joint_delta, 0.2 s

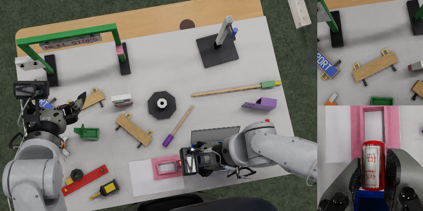R joints -53 -35 14 -106 -53 -30 20, 240 -54 65, -3 73 -68, 99 -5 -10, 20. L joints 90 -85 -93 -128 77 -6 -64, 453 233 259, 80 -14 -58, -15 -99 3, 121. Camera 225 27 1186, 17 -3 -99, -17 -98 0

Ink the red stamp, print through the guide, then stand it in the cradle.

R505474500512507498504480
